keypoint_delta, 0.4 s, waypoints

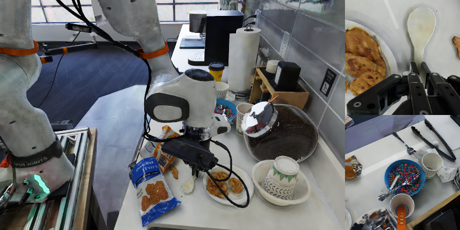R 58 543 471, 0 100 0, -85 0 53, 11. Camera 557, -2 56 83, 100 4 0

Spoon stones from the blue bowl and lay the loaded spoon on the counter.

R515413566520496537544496532
